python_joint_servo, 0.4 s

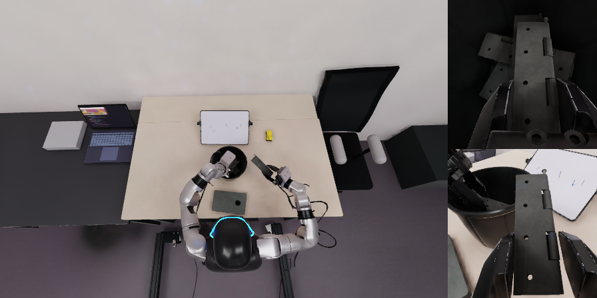R joints -17 -68 -5 -5 59 25 43, 326 -185 173, 66 71 -25, 72 -69 -3, 37. L joints -88 29 -49 27 -89 75 18, 364 -6 110, 36 -34 -87, -64 -77 4, 37. Camera 48 17 1081, 40 0 -92, -4 -100 -1
right.servo_j([-0.293, -1.183, -0.081, -0.087, 1.035, 0.437, 0.758])
right.gripper.move(0.037)
left.servo_j([-1.544, 0.512, -0.854, 0.477, -1.557, 1.303, 0.308])
left.gripper.move(0.037)

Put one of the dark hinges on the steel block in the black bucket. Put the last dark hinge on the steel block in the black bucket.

right.gripper.move(0.020)
left.servo_j([-1.564, 0.504, -0.870, 0.474, -1.539, 1.309, 0.303])
left.gripper.move(0.055)
